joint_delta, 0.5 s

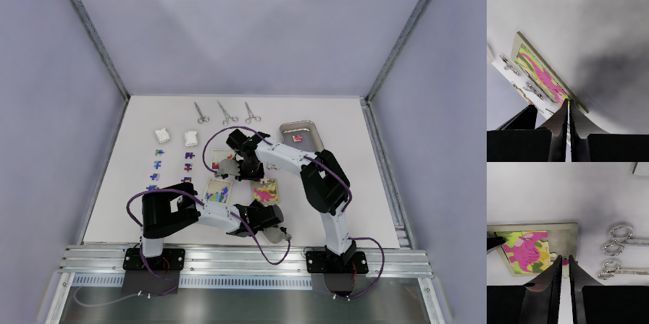R joints 45 118 92 -57 -3 -51, 291 -37 44, 4 11 -99, 99 12 5, 6. L joints -76 109 54 -2 -29 67, 205 -48 14, 58 -33 -74, -50 57 -65, 0. Camera -176 0 942, 52 1 -86, 2 -100 0

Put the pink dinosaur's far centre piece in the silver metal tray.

R396439530517490668494 L500503501487513497500
